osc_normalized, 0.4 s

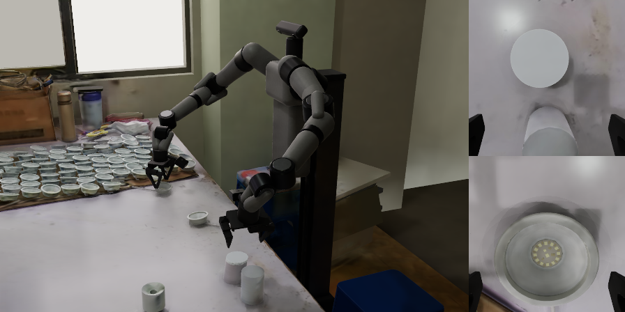R 441 -199 46, 1 -1 -100, 62 79 0, 90. L 375 518 144, -3 -30 -95, -100 5 1, 89. Camera 845 1693 849, -33 -88 -34, -94 35 0

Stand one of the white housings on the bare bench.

[-0.002, 0.001, -0.072, 0.002, 0.004, -0.001, -0.97, 0.000, 0.000, 0.000, 0.000, 0.000, 0.000, -0.98]
